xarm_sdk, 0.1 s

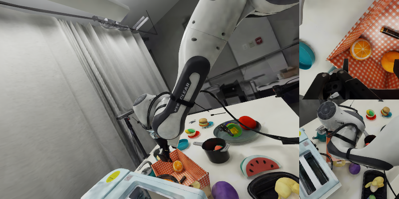R 736 28 140, 20 -30 -93, -1 95 -31, 72. Camera 343 449 469, 66 -75 -6, -69 -58 -44
arm.set_servo_cartesian([735.8, 28.1, 140.2, -161.6, 10.7, -175.8])
arm.set_gripper_position(694)

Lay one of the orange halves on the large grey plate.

arm.set_servo_cartesian([757.6, 30.2, 127.2, -158.9, 10.7, -181.5])
arm.set_gripper_position(693)
